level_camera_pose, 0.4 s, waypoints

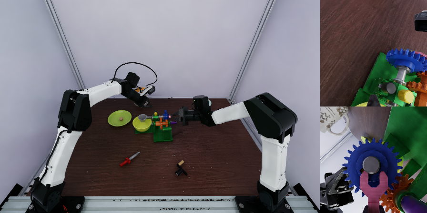R 66 542 574, -87 36 32, 3 71 -71, 11. L -55 527 648, 69 71 16, 49 -29 -82, 0. Camera 665, 0 63 77, 100 -1 0
R517636394413536532503571429011 L486632412569571516549471418000

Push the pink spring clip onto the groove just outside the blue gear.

R517638397412536531504571429000 L487632412569571516549471418000
